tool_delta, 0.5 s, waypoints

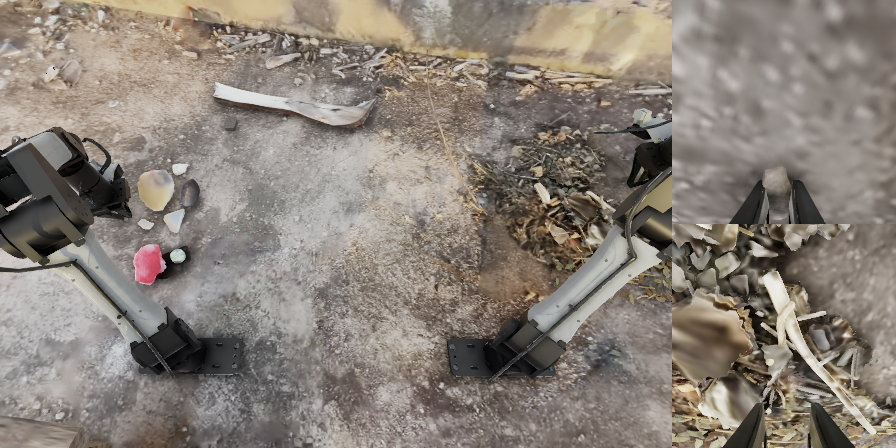R 616 591 398, 2 100 1, 99 -2 14, 22. L -542 719 403, 0 100 -2, 94 1 34, 13. Camera 733, -2 89 46, 100 2 0

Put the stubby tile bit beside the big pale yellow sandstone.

R500500500500500500499 L501502497499501500493
